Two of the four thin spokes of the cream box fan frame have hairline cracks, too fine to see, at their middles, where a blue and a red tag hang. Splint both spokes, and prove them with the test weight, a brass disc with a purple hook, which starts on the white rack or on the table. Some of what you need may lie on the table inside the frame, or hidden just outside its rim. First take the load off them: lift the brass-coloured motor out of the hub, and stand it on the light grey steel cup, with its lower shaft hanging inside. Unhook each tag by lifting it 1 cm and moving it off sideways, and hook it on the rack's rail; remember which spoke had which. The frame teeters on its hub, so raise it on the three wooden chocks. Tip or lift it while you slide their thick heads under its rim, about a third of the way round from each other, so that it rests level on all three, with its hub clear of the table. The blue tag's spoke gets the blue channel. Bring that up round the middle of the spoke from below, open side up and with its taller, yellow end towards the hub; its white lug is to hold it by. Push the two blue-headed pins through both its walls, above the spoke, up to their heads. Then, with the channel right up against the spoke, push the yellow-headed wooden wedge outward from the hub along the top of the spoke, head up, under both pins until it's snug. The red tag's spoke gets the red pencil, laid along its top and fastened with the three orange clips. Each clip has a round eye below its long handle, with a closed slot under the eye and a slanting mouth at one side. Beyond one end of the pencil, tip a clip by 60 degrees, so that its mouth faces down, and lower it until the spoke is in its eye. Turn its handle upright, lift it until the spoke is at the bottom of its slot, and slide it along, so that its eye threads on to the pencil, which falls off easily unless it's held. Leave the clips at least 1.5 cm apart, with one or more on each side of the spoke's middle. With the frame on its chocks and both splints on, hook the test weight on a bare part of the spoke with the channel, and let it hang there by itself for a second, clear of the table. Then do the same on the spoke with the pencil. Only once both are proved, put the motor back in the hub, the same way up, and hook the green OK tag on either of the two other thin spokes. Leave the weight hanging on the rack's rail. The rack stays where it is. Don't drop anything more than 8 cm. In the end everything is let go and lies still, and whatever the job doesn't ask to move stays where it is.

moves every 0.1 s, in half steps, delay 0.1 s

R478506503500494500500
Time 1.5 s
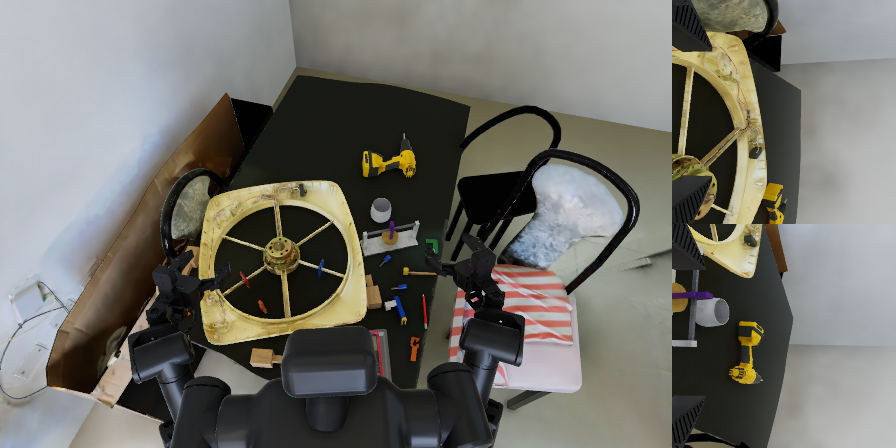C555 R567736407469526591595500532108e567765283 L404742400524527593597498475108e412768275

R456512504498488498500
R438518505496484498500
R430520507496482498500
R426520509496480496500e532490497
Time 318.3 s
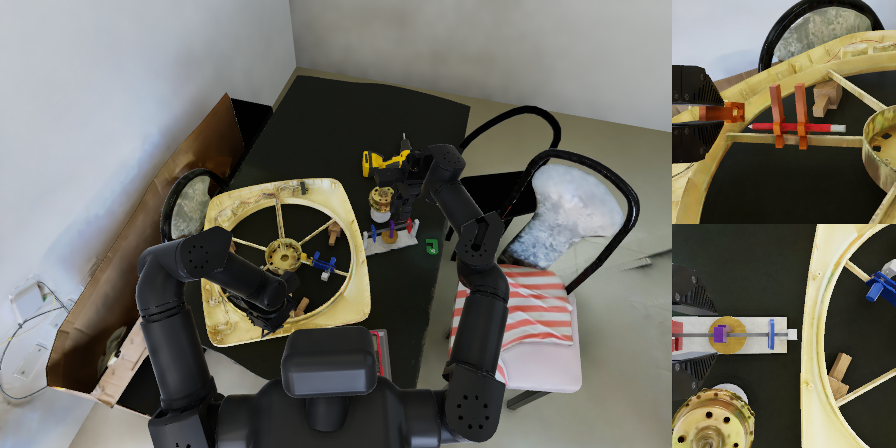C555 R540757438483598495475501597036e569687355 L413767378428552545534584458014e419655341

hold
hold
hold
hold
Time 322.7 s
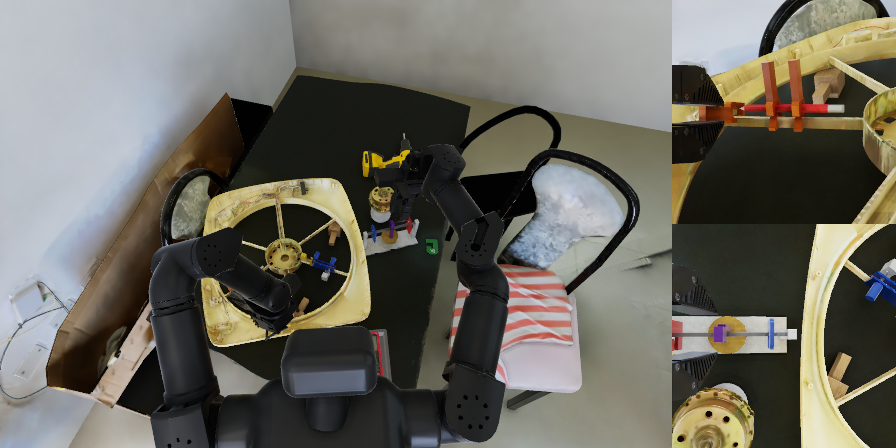C555 R540757438483598495475501597036e569687355 L414774378426551544535585459014e422661345

hold
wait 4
L500500500498500500490
L498498500494498498490
L498498500492498494490
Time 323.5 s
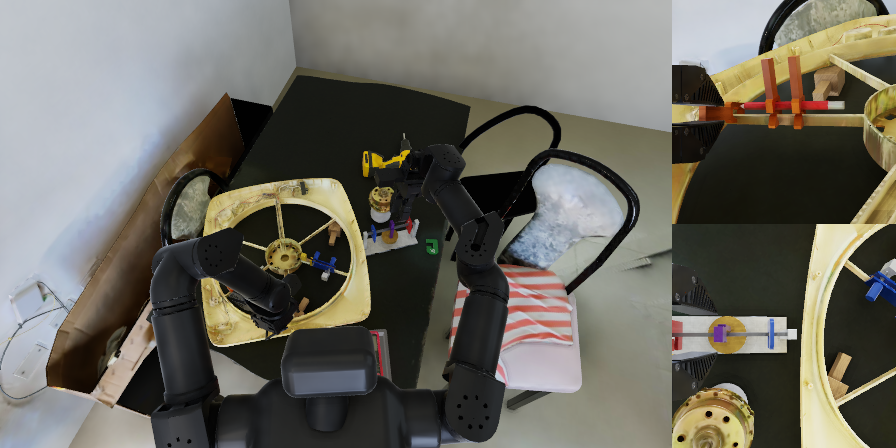C555 R540757438483598495475501597036e569687355 L413774378426552543535584458014e421661345

L498496504492500492490
L496494506489500487490
L496494508483498485490
L496494508481498483490e445494482
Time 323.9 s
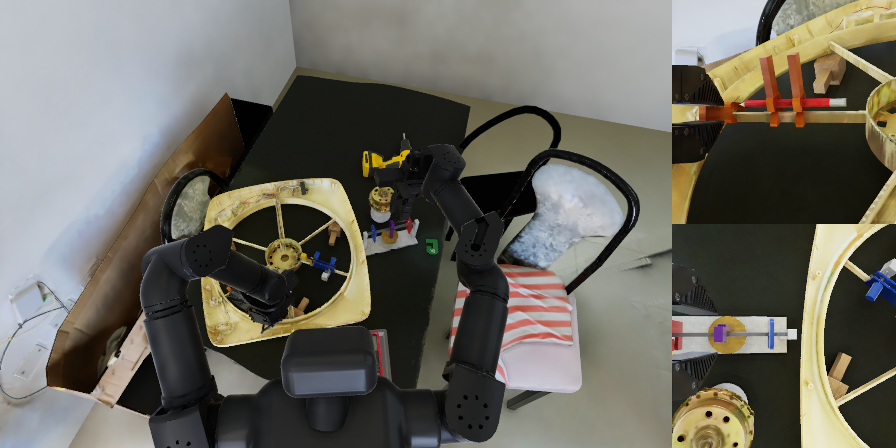C555 R540757438483598495475501597036e569687355 L413774378431562537541576450014e416658342

L496494510483500483490e439502483
L496496510483498481490
L496496510483498481490
L496496510483498481490
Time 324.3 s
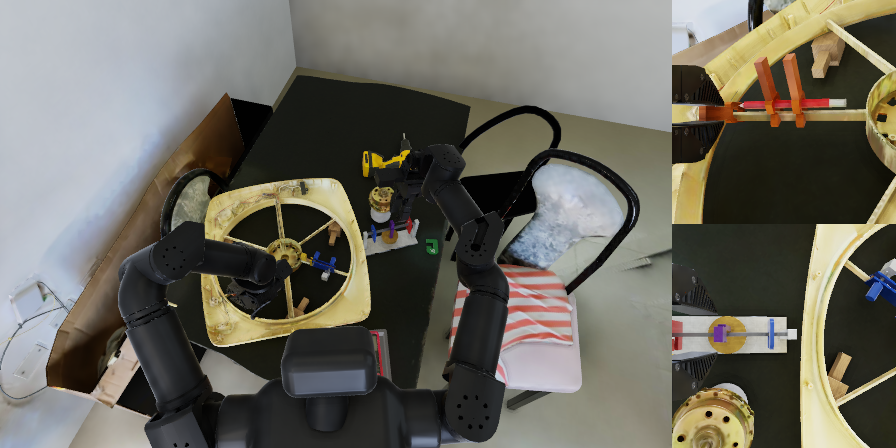C555 R540757438483598495475501597036e569687355 L412773379438573529548564441014e408657339

L496498510483498483490
L496498510483498483490
L496498510483498483490
L496498510481498483490
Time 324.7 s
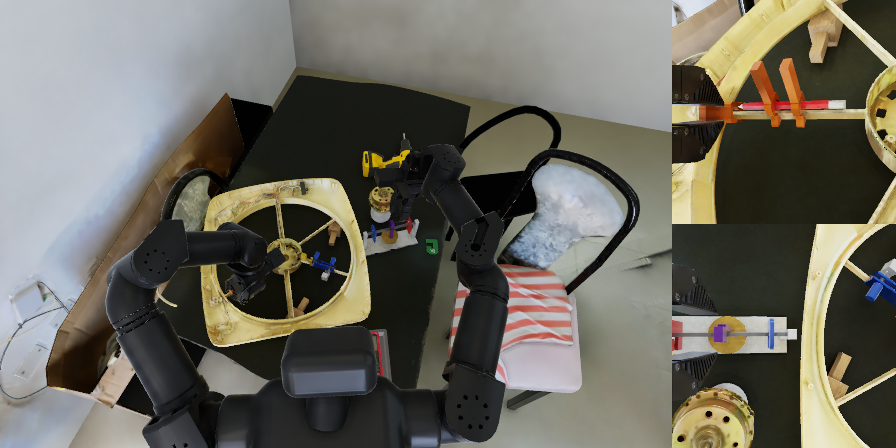C555 R540757438483598495475501597036e569687355 L411772380449584516556547432014e402659337

L496498508481498483490
L496498508483496481490
L496498508483498481490
L496496508483498483490
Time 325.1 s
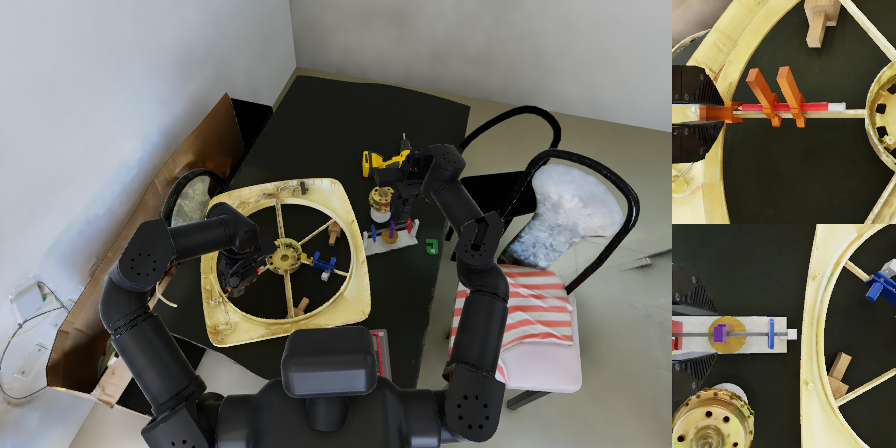C555 R540757438483598495475501597036e569687355 L410771382460592503561529427014e398662337

L498496506483498483490e500506502
L500496506481498483490e506496502
L498494506481500485490
L494496506483500485490
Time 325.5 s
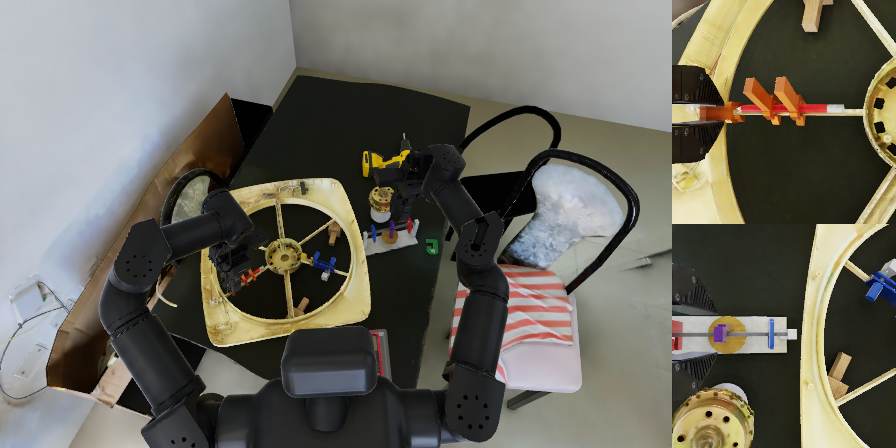C555 R540757438483598495475501597036e569687355 L410770383470595491564513424014e397664337

L496496506483498483490
L496498502488498489490e514486501
Le514486501
L496496500
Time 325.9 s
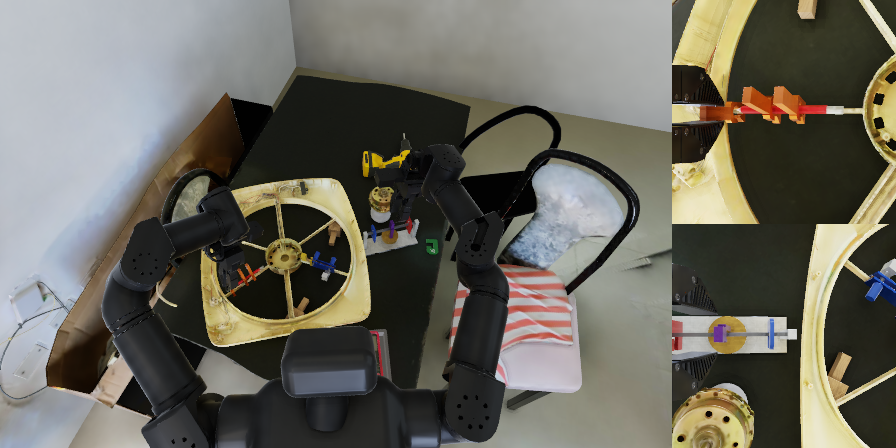C555 R540757438483598495475501597036e569687355 L409770384478596482564500423014e398664338

hold
hold
hold
hold
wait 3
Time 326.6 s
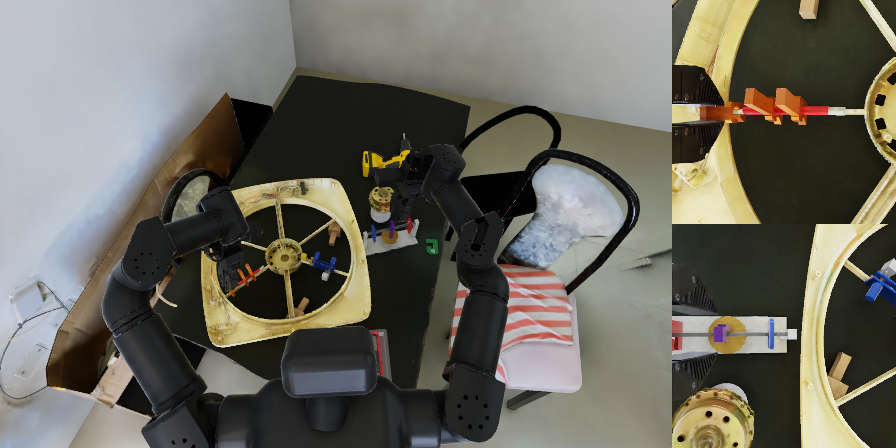C555 R540757438483598495475501597036e569687355 L409770383478596481565500424014e399663338

hold
L500502500
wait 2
L500502502
L500500502e516486501
L502498500e518484501
L498494502
L500500500
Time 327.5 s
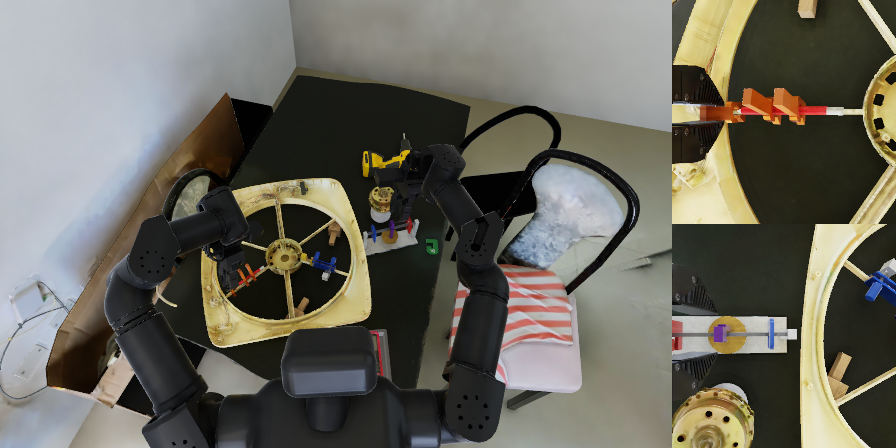C555 R540757438483598495475501597036e569687355 L409769384479596481565500424014e400661338

L500500500
hold
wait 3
L500498502
L502498502
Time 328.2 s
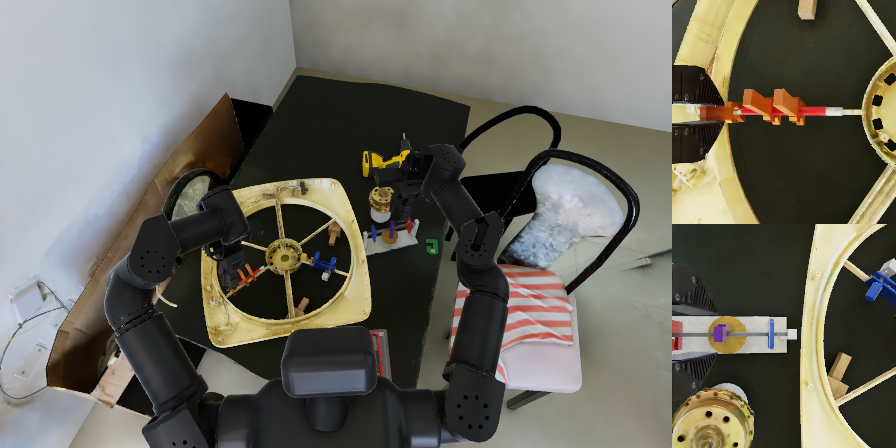C555 R540757438483598495475501597036e569687355 L409769384479596481565500424014e401661338

L502494504
L504492506498500498490
L506494508
L510500510
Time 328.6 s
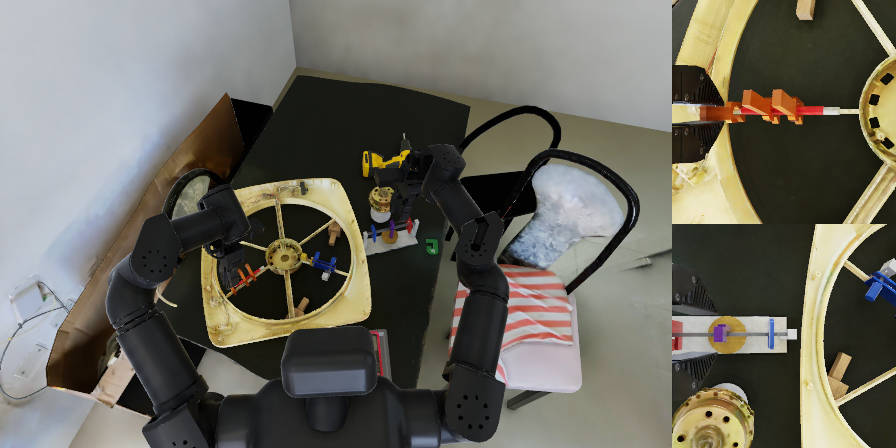C555 R540757438483598495475501597036e569687355 L410768385479596481565499424014e402660338

L508502508e520492505
L510500508e520492505
L506498508
L506500506
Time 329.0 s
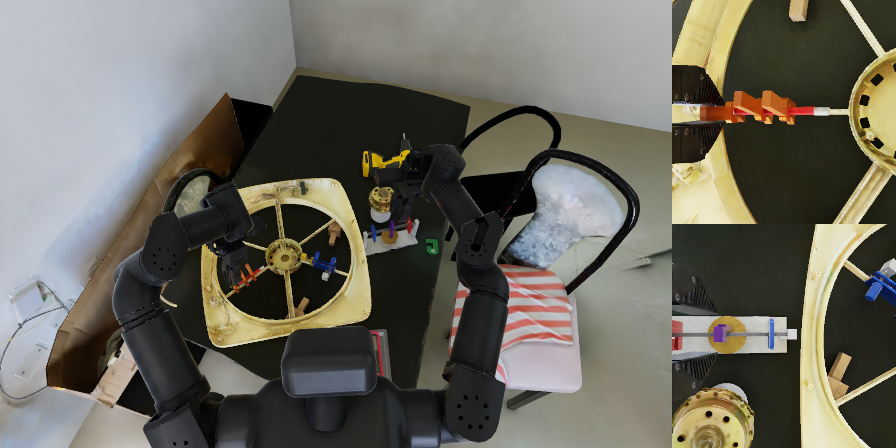C555 R540757438483598495475501597036e569687355 L412768386479596481565499424014e405660339

L508502506
L512502509
L510502506
L504502502
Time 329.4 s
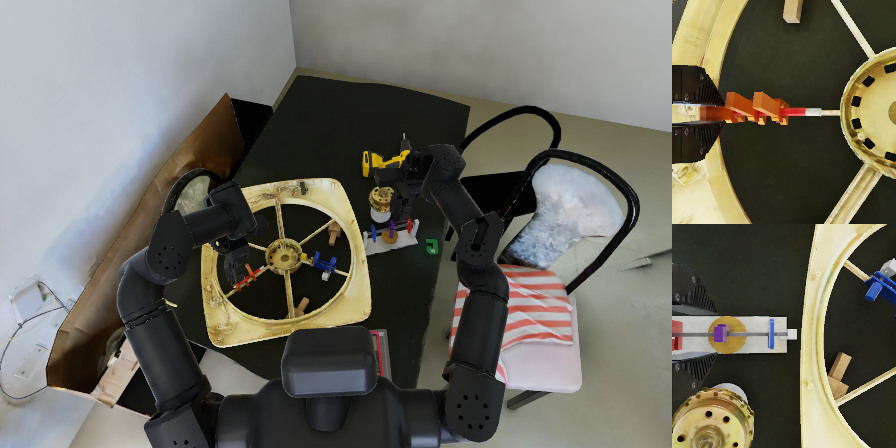C555 R540757438483598495475501597036e569687355 L413768388479596481565499424014e407660340

hold
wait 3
R498506500 L500500500500500500514
R496514500 L500500500500500500507
R494528498 L500500500500500500505
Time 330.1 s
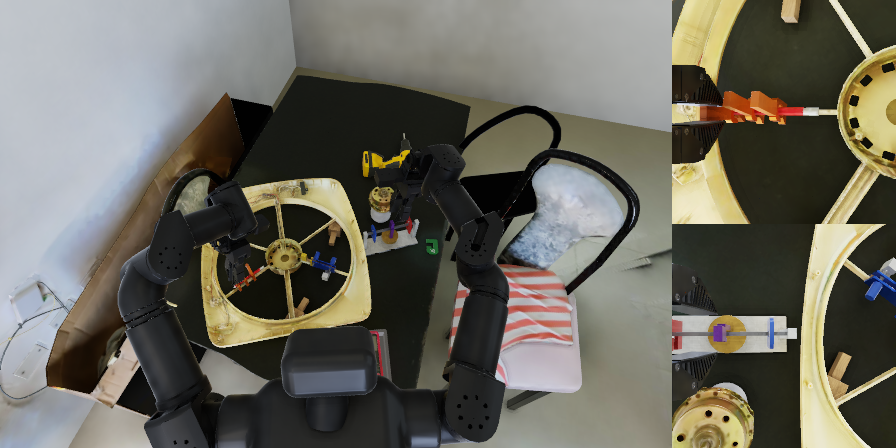C555 R540757439482598495475500597036e569688355 L414768388479596481565499424017e407661341

R492536496
R494532496 L504484504
R496522496 L508472506
R498516498 L506468508
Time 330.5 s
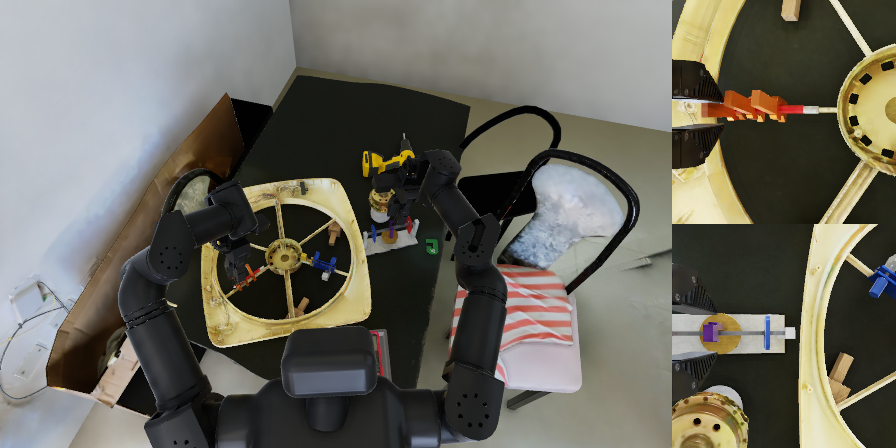C555 R538763438482598495475500597036e568690356 L414767388480596480565498424020e407660340

R500512498 L504474506
R500512498 L502478506
R500508500 L502484506
R500512498 L500492504
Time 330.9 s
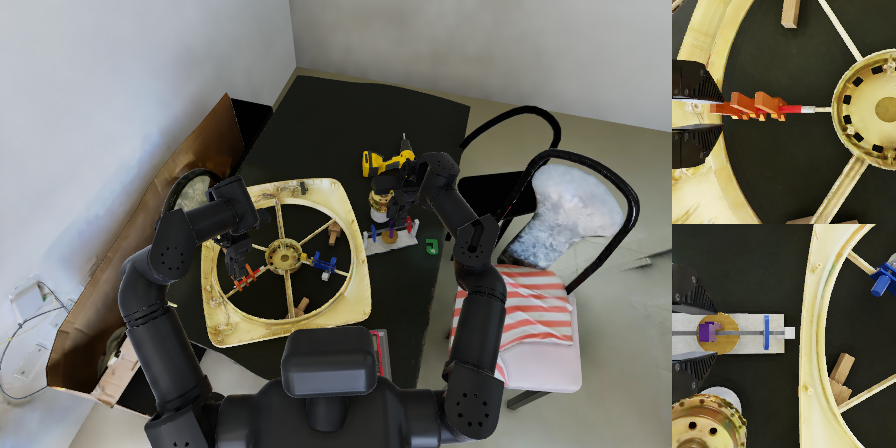C555 R538765438482598495475501597036e568691356 L416762389480596480565498424020e409658340

R500516498 L498496502
R500518498
R500516498
R500508498
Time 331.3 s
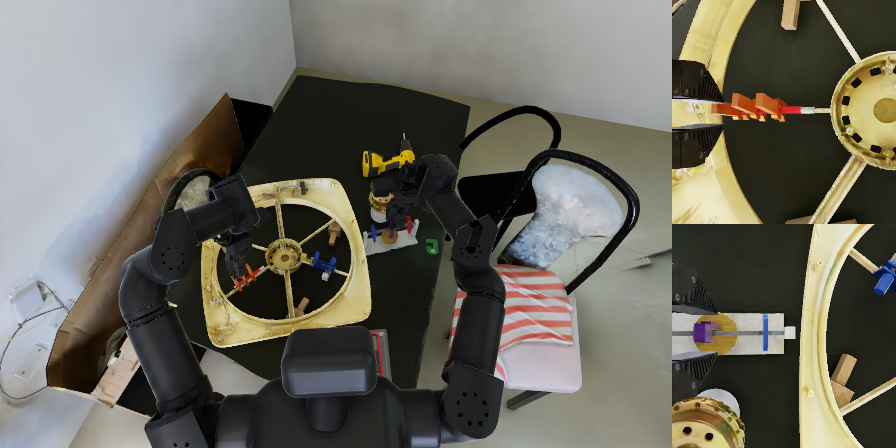C555 R537767438482598495475501597036e568692356 L416761389480596481565498424020e409657340

hold
hold
R504502500
R504502500
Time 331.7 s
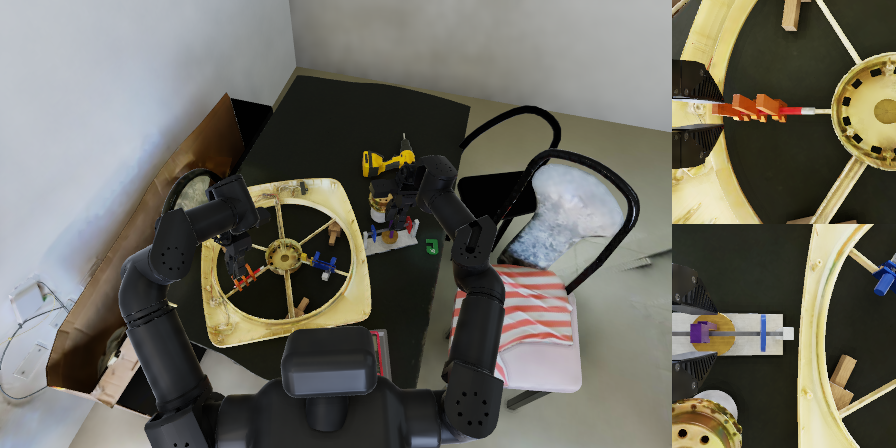C555 R537768438482598495474501597036e568692356 L415761389479596481565499424020e409657339

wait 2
R502500500502500498463
R502500500500500498463
R500498500500500500472
R498500502500500500482
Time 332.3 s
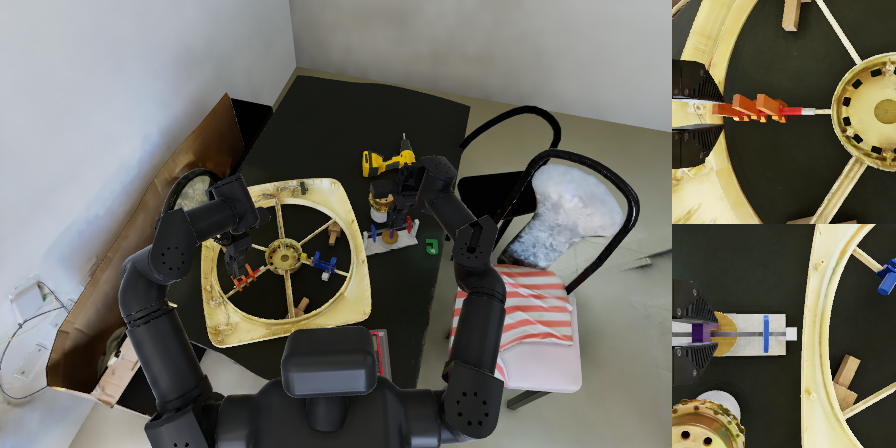C555 R538768438483598495475501597018e568692356 L415761389479596481565499424020e409657339

R498498500500500500482
R498498500500500500482
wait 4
R498492500
R498484500
R500470502
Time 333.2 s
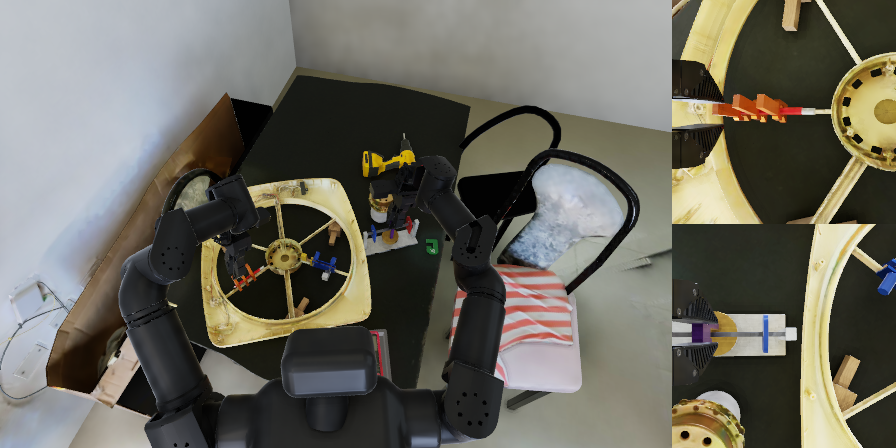C555 R537768437484599495474501597018e568691356 L415761389479596481565499424020e409657339

R502458502
R500470502
R498486502
R498496502
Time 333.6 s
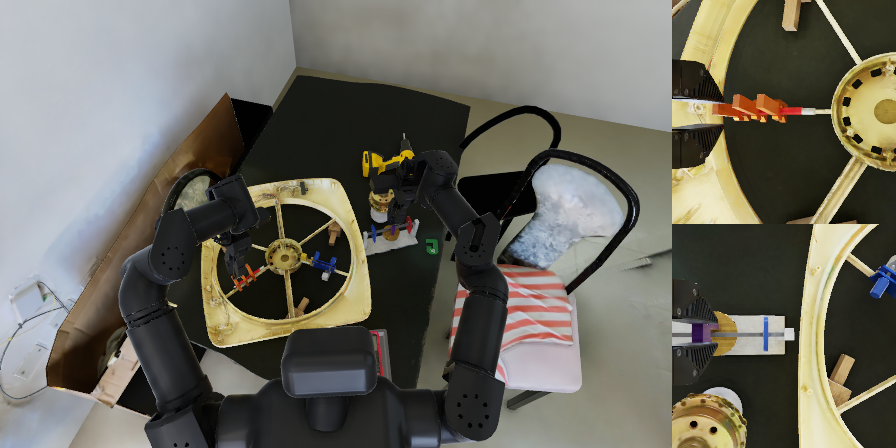C555 R538763438484599495474501597018e569689355 L415761389479596481565499424020e409657339

R498496502
hold
R498496500
R498496500
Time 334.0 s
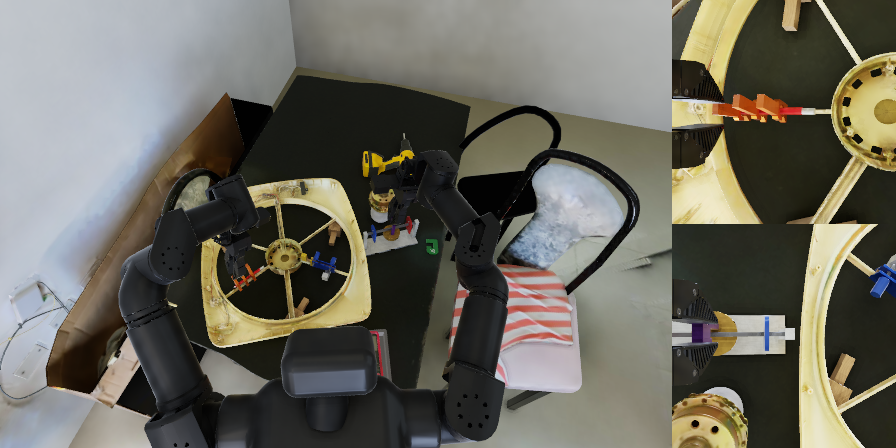C555 R538763438484599495475501597018e569689355 L415761389479596481565499424020e409657339

R496496500
R496496500
R498496500
hold
R498496502
R498496502
R500496502
R498496502
R498496500
R496496500
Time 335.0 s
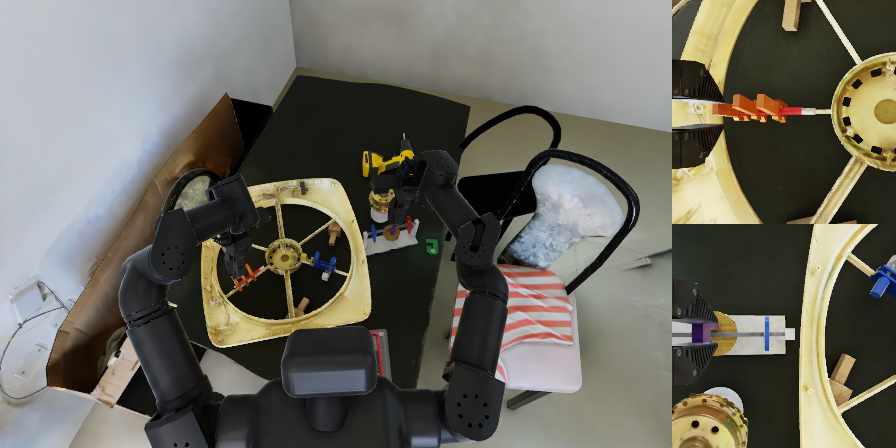C555 R538763438484599495475501597018e569689355 L415761389479596481565499424020e409657339

R498496502
R498496502
R498496502
R496496500
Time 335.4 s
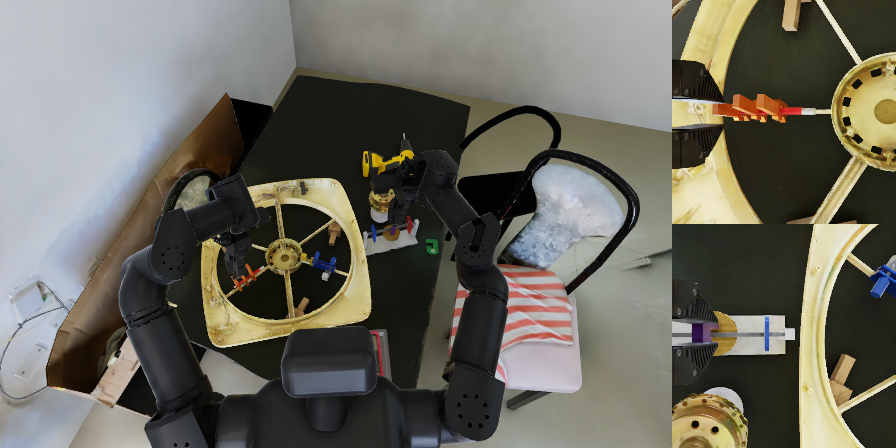C555 R538763438484599495475501597018e569689355 L415761389479596481565499424020e409657339

R498496500
R498496500
R500496502
R498496502
R498496502
R500496496
R502496490
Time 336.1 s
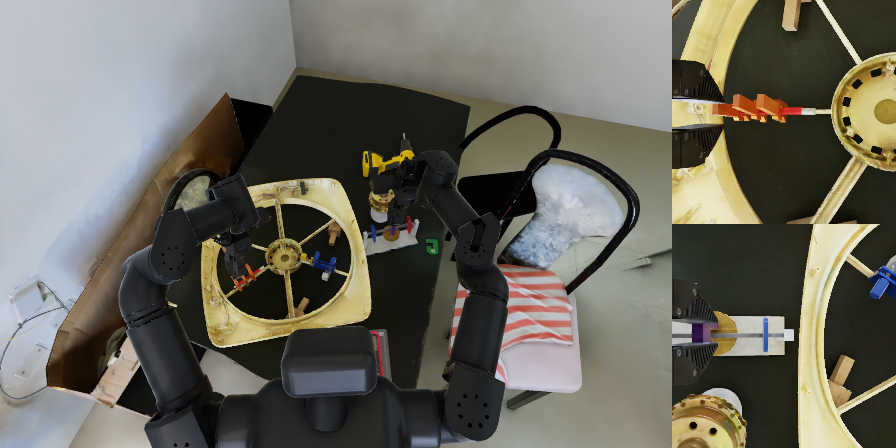C555 R538763437484599495474501597018e571689355 L415761389479596481565499424020e409657339

R505496480
R507496474
R507494472
R505494478
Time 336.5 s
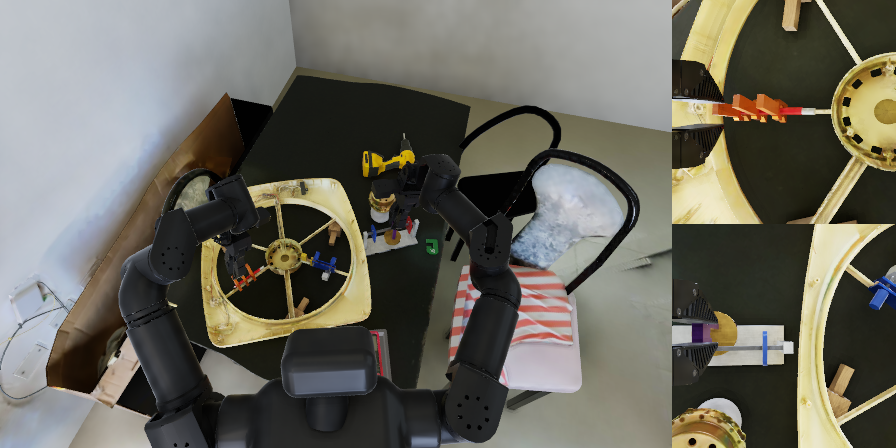C555 R539763432484599495475501597018e577687353 L415761389479596481565499424020e409657339

R503494482
R502496490
R502496492
R502496490
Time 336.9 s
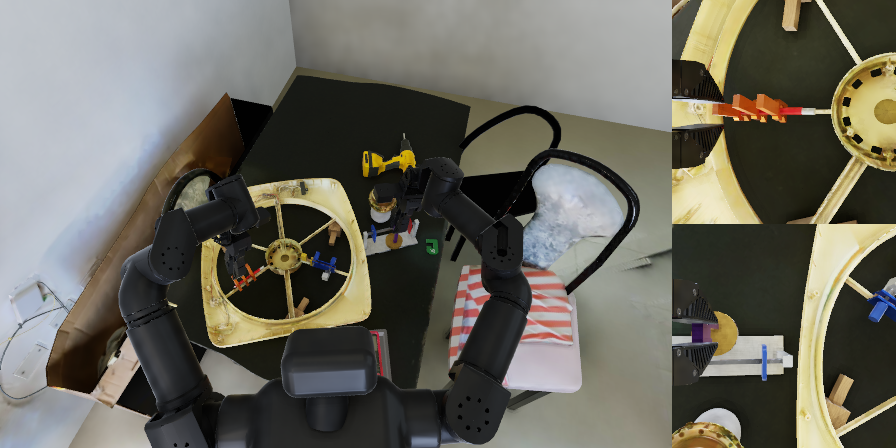C555 R540763429484599495474501597018e581685350 L415761389479596481565499424020e409657339

R503496488
R505496488
R502496492
R500496498
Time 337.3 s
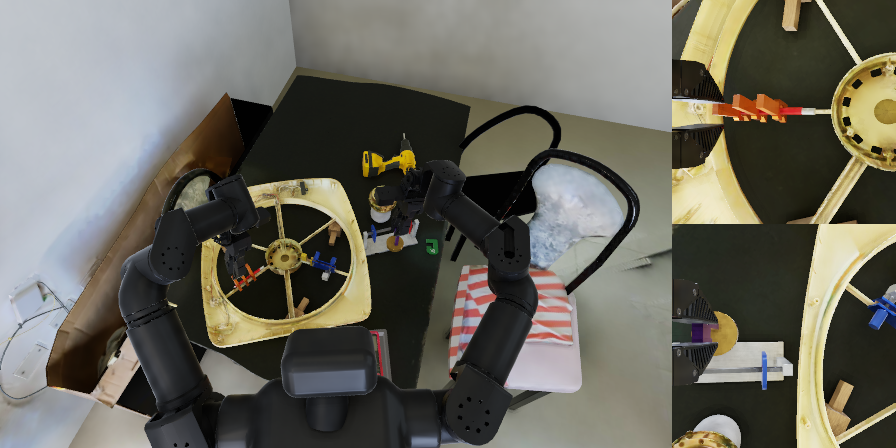C555 R540763427484599495474501597018e584685349 L415761389479596481565499424020e409657339

R500496500
R500496502
R500496502
R500496502
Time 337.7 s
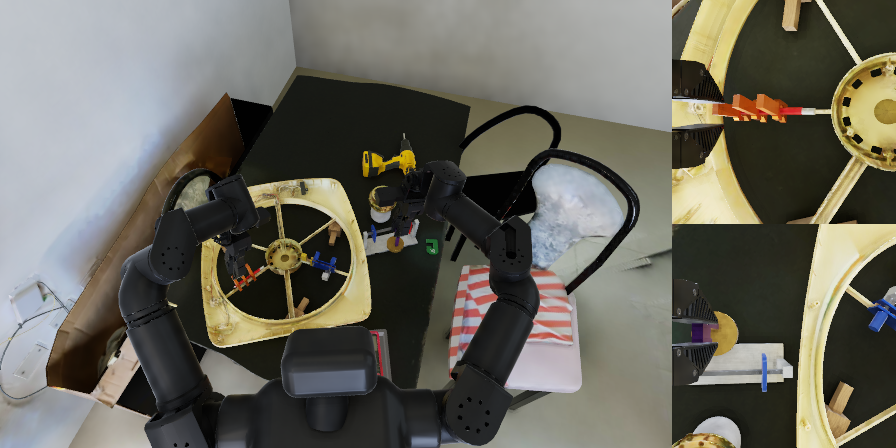C555 R540763427484599495475501597018e584685349 L415761389479596481565499424020e409657339

R500496502
R500496502
R500496502
hold
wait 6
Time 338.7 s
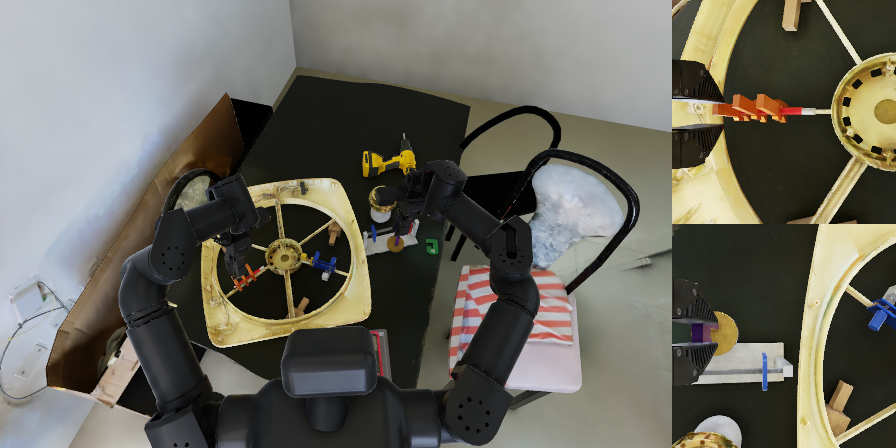C555 R540763427484599495475501597018e584685349 L415761389479596481565499424020e409657339

hold
hold
hold
hold
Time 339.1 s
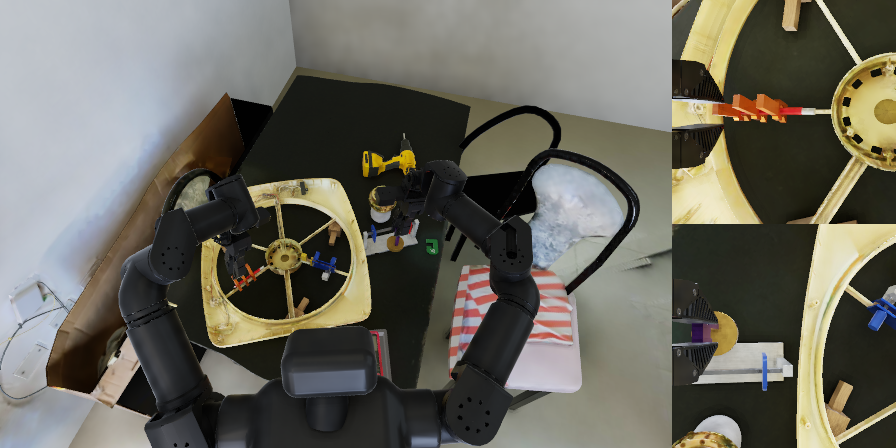C555 R540763427484598495475501597018e584685349 L415761389479596481565499424020e409657339

hold
hold
R500488500 L510498502502504494518
R500476500 L522494507503508488518
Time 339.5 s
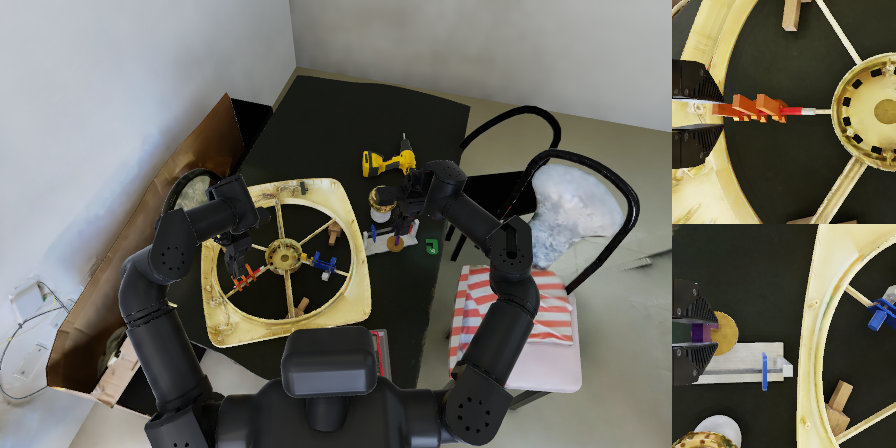C555 R540762427484599495475501597018e584684349 L416761389480596481564498423022e409657339

R498456500 L538492512505514476514
R498444500 L547492516505518470505
R498438502 L547494514505520468500
R498438502 L549496514508522466500
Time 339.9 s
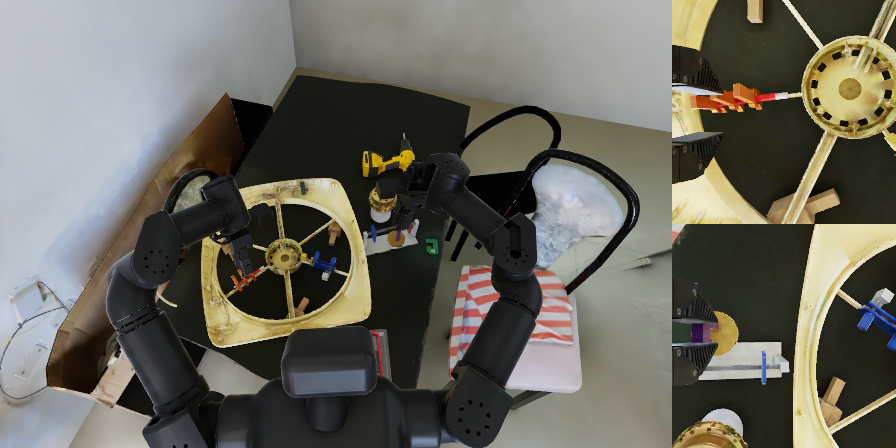C555 R540754427483598495475501597018e585681348 L423760392494599486555491417037e403657336

R477450485500504500490 L547498514506520466500
R453464470502510500490 L547498514505518468500
R461482472 L530502507503512482500
R461492472500506500490 L522502505503510484500e476522497
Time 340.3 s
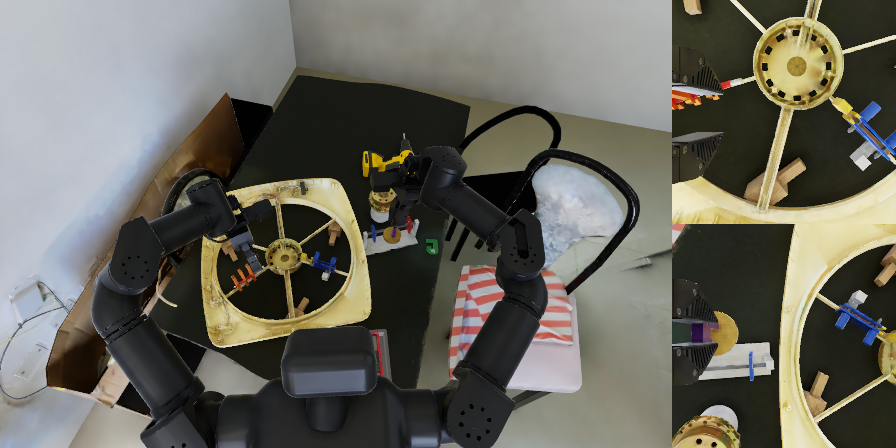C555 R535745423483598496479500598018e585676347 L433759395514598489540485410037e396659334

R453500466500514500490 L530500507503512480500e472528497
R436500453500514500490 L532500507503512478500
R438498453500514500490 L534502509503512478500
R438498455500512500490 L532502511505512478500
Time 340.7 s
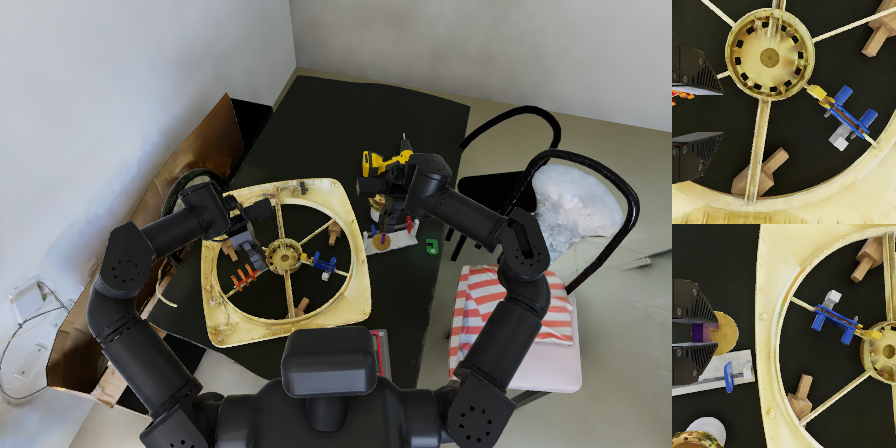C555 R524745415482598498492500600018e585673347 L439759397528595490528482406037e391664334

R438498455500512500490 L532502511505514478500
R436498455500514500490 L532500509503514478500
R436500455500514500490 L530502509503512478500
R436502455500512500490 L530502511503512478500
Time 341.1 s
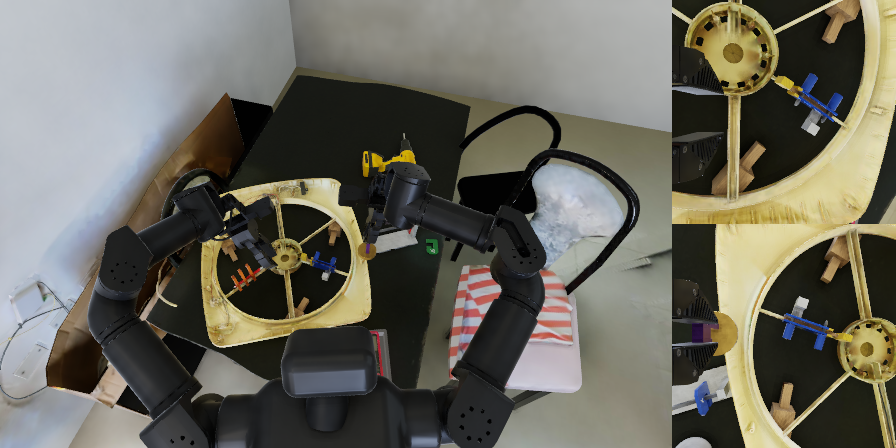C555 R512744407482598501504500600018e581672348 L446759399542590489515482403037e389669335

R459502472 L518502507503508486500
R457502470500506502490 L518502507503506486500
R452506464500514500490e467500513 L526500509503510480500
R434506451498512502490e453502518 L530502509503512478500
